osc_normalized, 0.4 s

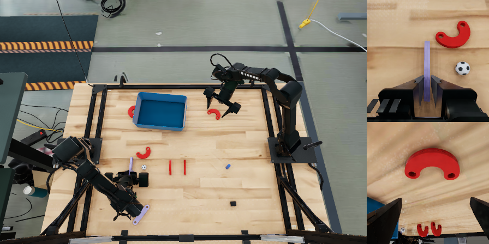R 196 -154 53, -45 35 -82, -57 -82 -4, 79. L -90 249 23, 64 -1 -77, -1 -100 1, 9. Camera -289 18 1036, 40 -1 -92, -1 -100 1

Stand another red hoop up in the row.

[0.020, 0.008, -0.026, -0.014, 0.014, -0.025, -0.98, -0.002, -0.002, -0.015, 0.000, 0.000, 0.000, 1.00]
